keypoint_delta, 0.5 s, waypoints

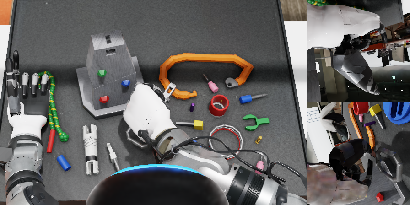R 26 797 345, 27 83 49, -86 -3 51, 13, tips 5 87 180, -5 117 177, -14 82 116, -32 84 115, -51 89 116. L -252 741 432, -17 -63 76, 14 -78 -61, 96, tips -2 -37 184, -9 -154 179, -21 -81 116, -38 -83 114, -56 -87 113. Camera 861, 3 91 42, 100 -3 0

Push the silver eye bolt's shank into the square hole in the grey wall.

R509473472480503509501503494t500499500i500500500 L496488488537502501519482496t500497501i500503501
